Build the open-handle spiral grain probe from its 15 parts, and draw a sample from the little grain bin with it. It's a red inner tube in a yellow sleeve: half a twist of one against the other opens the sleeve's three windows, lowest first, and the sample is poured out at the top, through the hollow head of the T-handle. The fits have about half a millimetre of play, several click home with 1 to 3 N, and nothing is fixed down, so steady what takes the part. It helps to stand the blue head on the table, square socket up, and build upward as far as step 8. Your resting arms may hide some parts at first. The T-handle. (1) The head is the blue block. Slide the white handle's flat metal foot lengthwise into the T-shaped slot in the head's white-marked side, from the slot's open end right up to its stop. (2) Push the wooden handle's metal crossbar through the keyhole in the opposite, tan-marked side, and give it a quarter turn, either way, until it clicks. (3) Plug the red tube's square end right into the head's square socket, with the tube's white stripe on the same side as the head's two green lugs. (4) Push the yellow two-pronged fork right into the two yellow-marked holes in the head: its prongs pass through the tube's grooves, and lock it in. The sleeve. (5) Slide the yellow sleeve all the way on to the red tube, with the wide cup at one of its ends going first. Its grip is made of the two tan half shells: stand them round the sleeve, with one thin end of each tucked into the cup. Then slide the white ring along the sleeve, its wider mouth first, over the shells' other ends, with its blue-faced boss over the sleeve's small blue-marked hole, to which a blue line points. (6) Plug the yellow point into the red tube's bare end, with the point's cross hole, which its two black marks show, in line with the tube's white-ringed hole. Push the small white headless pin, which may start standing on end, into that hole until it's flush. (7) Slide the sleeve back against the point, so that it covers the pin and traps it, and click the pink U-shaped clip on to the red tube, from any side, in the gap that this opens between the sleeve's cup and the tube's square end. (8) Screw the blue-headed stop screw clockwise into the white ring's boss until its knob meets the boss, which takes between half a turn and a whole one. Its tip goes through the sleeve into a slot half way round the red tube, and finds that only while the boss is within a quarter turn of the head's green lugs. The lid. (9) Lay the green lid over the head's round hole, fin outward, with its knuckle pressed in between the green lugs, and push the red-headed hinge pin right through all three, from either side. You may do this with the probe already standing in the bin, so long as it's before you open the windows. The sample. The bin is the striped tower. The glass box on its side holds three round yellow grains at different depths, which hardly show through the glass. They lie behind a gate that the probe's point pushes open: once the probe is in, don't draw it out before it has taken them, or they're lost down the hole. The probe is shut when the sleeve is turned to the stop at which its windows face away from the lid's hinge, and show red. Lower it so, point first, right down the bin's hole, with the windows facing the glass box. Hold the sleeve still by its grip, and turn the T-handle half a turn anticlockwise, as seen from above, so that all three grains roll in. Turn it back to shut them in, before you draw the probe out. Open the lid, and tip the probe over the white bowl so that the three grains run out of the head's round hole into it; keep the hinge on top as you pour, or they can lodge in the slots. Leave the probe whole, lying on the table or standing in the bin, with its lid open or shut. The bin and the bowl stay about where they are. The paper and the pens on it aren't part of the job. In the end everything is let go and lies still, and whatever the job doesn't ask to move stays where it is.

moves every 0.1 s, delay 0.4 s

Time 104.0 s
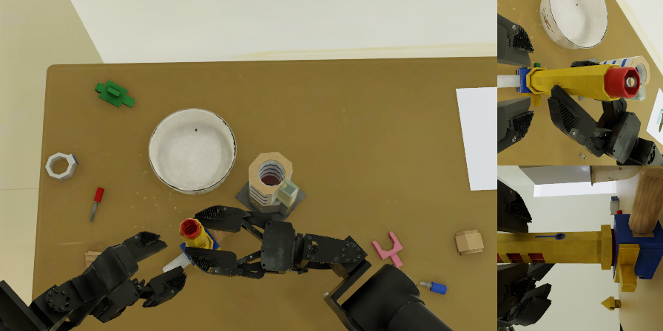C576 R482756284401500512488500401035e592717220 L477763278558570541558500419039e390689191

hold
hold
hold
hold
hold
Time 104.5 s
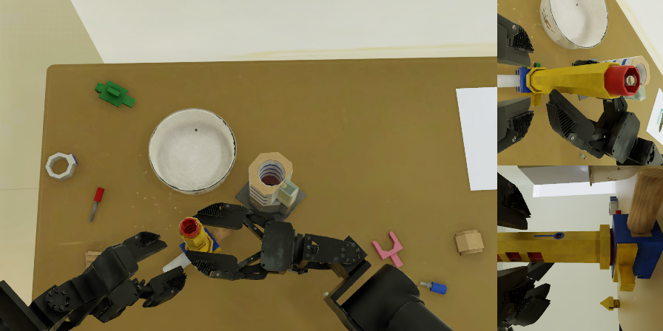C576 R482756284401500512488500401046e592717220 L477763278558570541558500419039e389689191

hold
R515500498 L486506499500507501524
R529502497500500499500 L472511499499514502524
R524503499 L472512501499509503519
R522500497498501498500 L475510502500508502508
R528499493497502496500 L472512499500512501500
R530503493497502495500 L467514501500511502500
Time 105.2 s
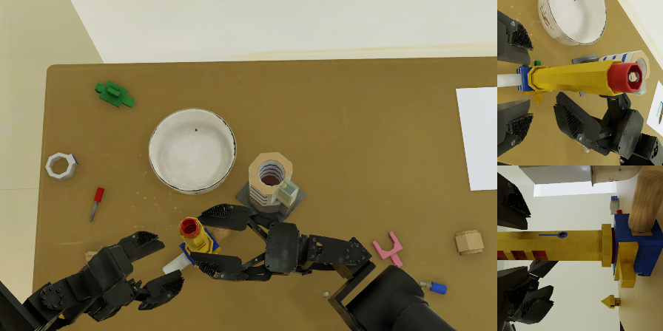C576 R486756283401500512488500401046e594716219 L475764277561570536551500414051e388687192

R528501491495502495518 L468514501499510501500
R531502491493503493518 L468514500499511501500
R535504489492503491514 L465514501500511501500
R520501492496501495506 L479508502501506500500
R520501493496502495500 L479509502500506500500
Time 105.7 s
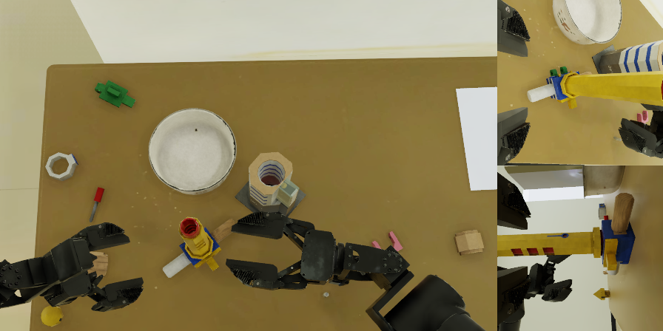C576 R500757280401507515485496401048e606709215 L461770277566572523534500406064e385682195

R528502493493504493500 L476511499500510500500
R535505491492504491500 L468514502500510500500
R519502493496502495500 L481508502500506500500
R520503494495502495500 L483507503500506500500
R529504495493504493500 L481508500500510499500
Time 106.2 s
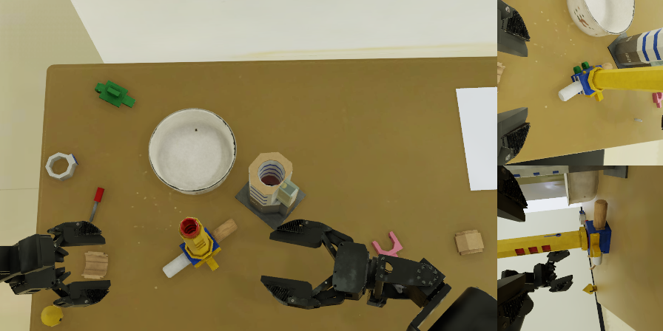C576 R515760276404522518478486403064e620698211 L447775277569572511516500401064e386684199

R536506495493505491500 L476510503501509499500
R533506494492505491500 L483507503501507499500
R534507494492505491500 L489505503500505500500
R532505495493505492500 L492504502500504500500
R532506496493506492500 L495502502
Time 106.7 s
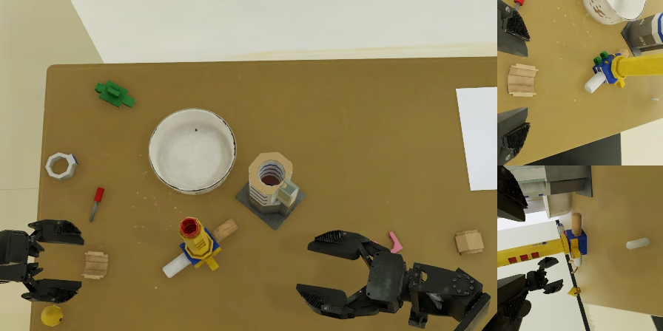C576 R530762273409536522469478407064e630683212 L436780276570571500500500400064e390690205

R533507497493506491500
R530506497493505492500
R530506499493506492500
R533507500493508491500
R529507499494506492500
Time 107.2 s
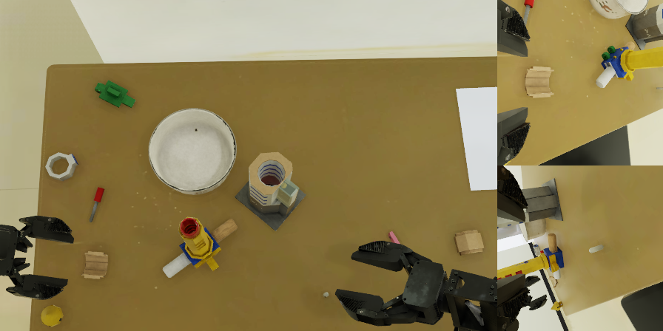C576 R548766270419553525455471416064e637666217 L431782277571571495493500400064e393694210

R528507499494506492500
R532508502493509491500
R527507501494507492500
R527507501495507492500
R531508505494509490500
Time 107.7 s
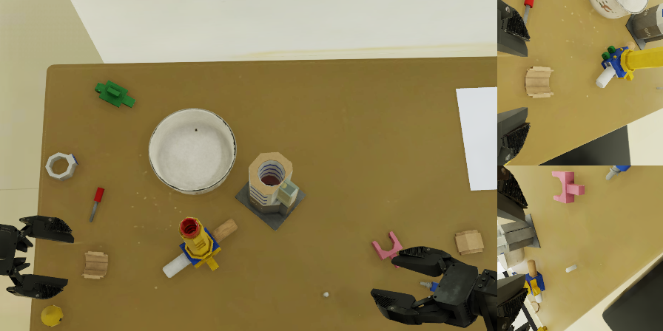C576 R564770270431568527440469426064e638651226 L431782277571571495493500400064e393694210

R525506505495507492500
R523505507496508493500
R530507508495511490500
R522505507496507493500e496491510
R521504509497507493500e496494510
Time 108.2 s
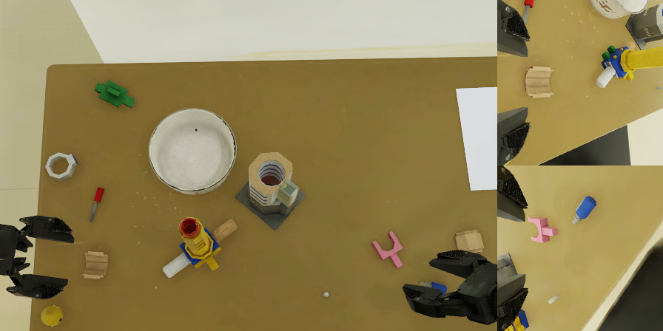C576 R580774272448581527425472440064e637643232 L431782277571571495492500400064e393694210

R529508512496511490500
R520505509497507493500
R517503512498507493500
R522505513497510491500
R518504513498508493500
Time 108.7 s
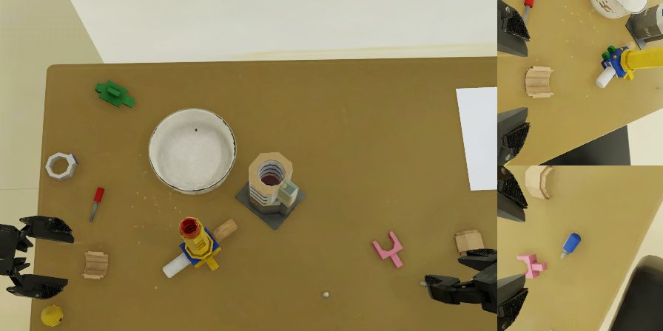C576 R593778275465590527412479457064e635639235 L431782277571571495492500400064e393694210

R514503511499507494500
R512503510500507495500
R509502510500506496500
R508502507499505496500
R507501507500503497500
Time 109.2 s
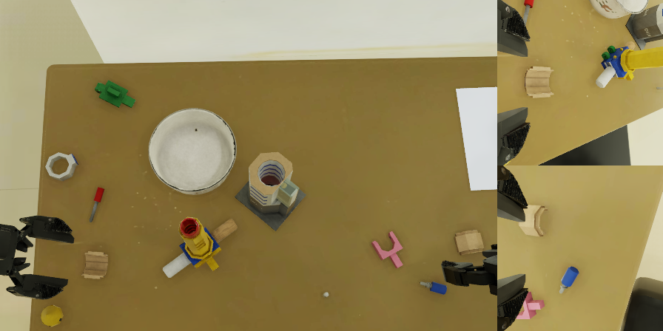C576 R604780279482595526405490471064e635639236 L431782277571571495492500400064e393694210

R504501505500502499500
R505501504500503499500
R506501505500504498500
R506502506499504497500
R504501505500502498500
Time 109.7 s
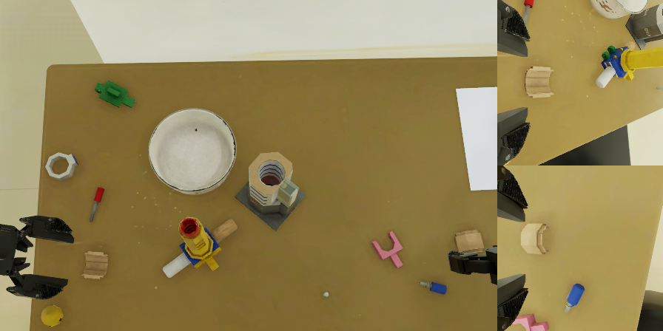C576 R608781282491596525402497479064e636642235 L431782277571571495492500400064e393694210

R501500505
R501500502
hold
hold
hold
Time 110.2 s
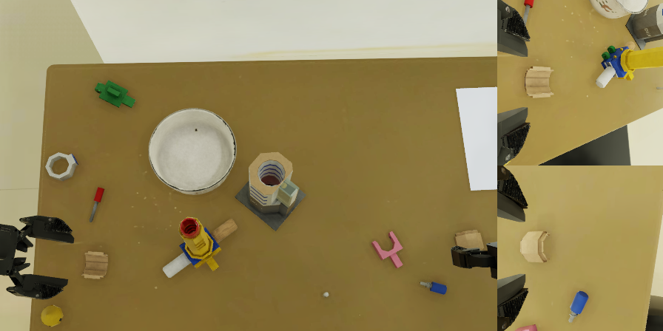C576 R611782284496597525401500484064e636644234 L431782277571571495492500400064e393694210

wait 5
R499510503 L507507500
R499517505 L513512499
R500514504 L513511499
R499511505 L509509499
R499512502 L508509500
R500512500 L507508500
R499509500 L506506500
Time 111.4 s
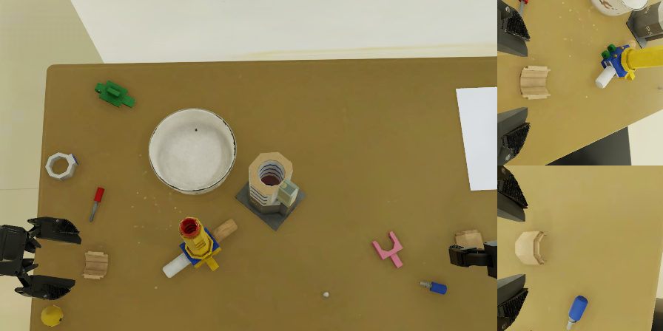C576 R611786285496597525401500484064e636649233 L434785277571571495492500400064e394696211

R500505500 L503503500
R499505501 L503504500
R499506502 L504505500
R499507501 L505505500
R500505501 L503503501
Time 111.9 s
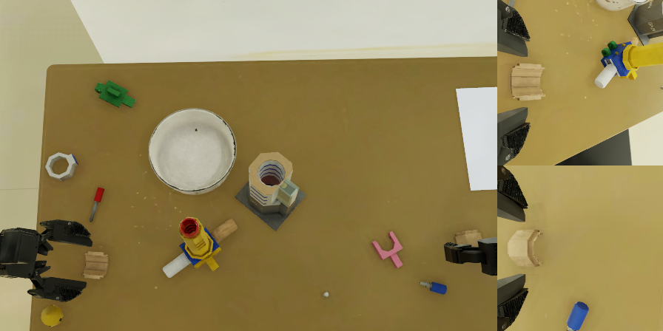C576 R611790287496597525401500484064e633650241 L438788277571571495492500400064e396698211

R500503500 L502502501
R499502501 L502502501
R499502501 L501502500
hold
R499500500500501500460 L500500501500500500460
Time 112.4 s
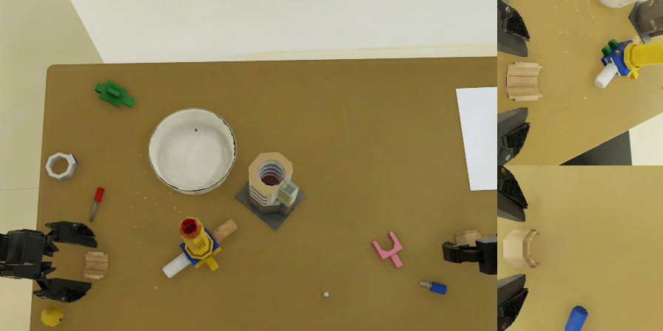C576 R611793287496597525401500484064e632651244 L439790276571571494492500400064e397699212

R498500500500501500460 L500500501500500499460
R498500500500500500460 L500500500500500499460
R498500499500500500460 L500500500500500500460
R498500499500500500460 L500500500500500500460
R498500499500500501460 L500500500500500500460
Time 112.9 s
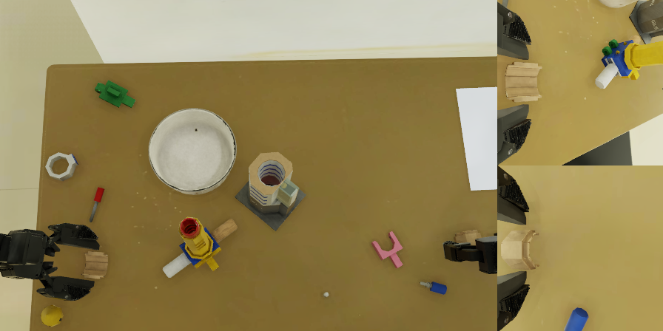C576 R611794288497597525401500485052e632651245 L440791277571570494492500400052e398699212

hold
hold
hold
hold
R499486499 L500486500
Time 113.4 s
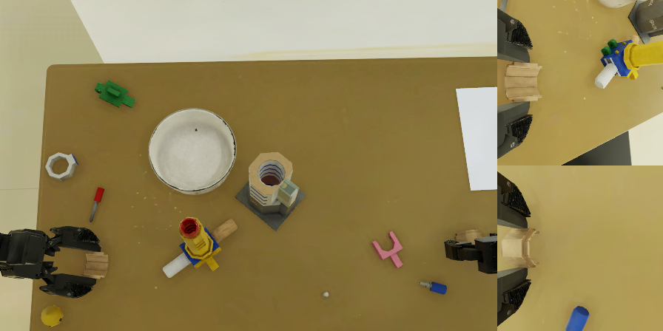C576 R611794288496597525401500485047e632651244 L440791277571570494492500400048e397699212

R498472499 L499473500501500502490
R492469497500504505490 L497473502503500506490
R484475498500505508490 L497481501504501509490
R486483498500505506490 L499490499502501506490
R490482495500507507490 L497496501504501509490
R485484485498511511490 L495499503506501515490
R481485481496512512490 L494497503507502517490
